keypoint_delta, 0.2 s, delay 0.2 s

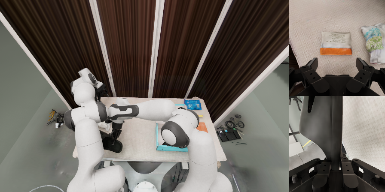R -194 938 350, -19 71 -68, 41 68 60, 11. L -337 942 742, 41 88 -22, -47 0 -88, 85. Camera 1060, 3 76 65, 100 -3 0

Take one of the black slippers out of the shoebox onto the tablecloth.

R473553501505496496486483484 L500500500
